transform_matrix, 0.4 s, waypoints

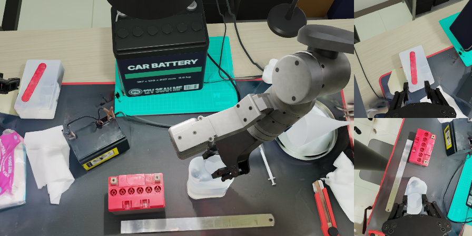R 290 -44 206, -16 39 -91, 93 36 -1, 30. L 495 369 145, 53 -21 -82, -33 -94 3, 33. Camera 121 22 823, 38 -1 -92, -2 -100 0
right matrix: -0.328 0.931 -0.158 0.290 0.847 0.364 0.387 -0.044 0.418 -0.006 -0.908 0.206; gripper: 0.030
left matrix: 0.781 -0.325 0.533 0.495 -0.248 -0.945 -0.214 0.369 0.573 0.035 -0.819 0.145; gripper: 0.033

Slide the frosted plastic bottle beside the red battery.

right matrix: -0.340 0.926 -0.163 0.285 0.844 0.377 0.382 -0.043 0.415 -0.008 -0.910 0.200; gripper: 0.012
left matrix: 0.780 -0.326 0.534 0.495 -0.248 -0.945 -0.214 0.369 0.574 0.035 -0.818 0.145; gripper: 0.034
